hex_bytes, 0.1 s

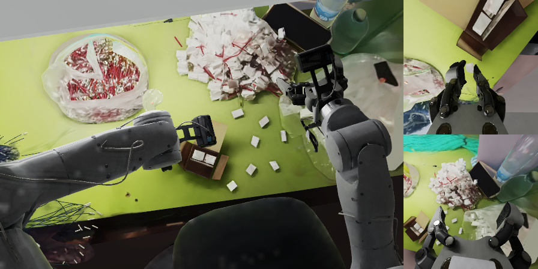R 221 1097 314, -26 60 76, 94 0 33, 121. L -87 1225 150, -1 100 3, 25 3 -97, 15. Camera 1277, 0 99 16, 100 0 0

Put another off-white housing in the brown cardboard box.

80080080080080080000094B82D7D3836819A0CFFF
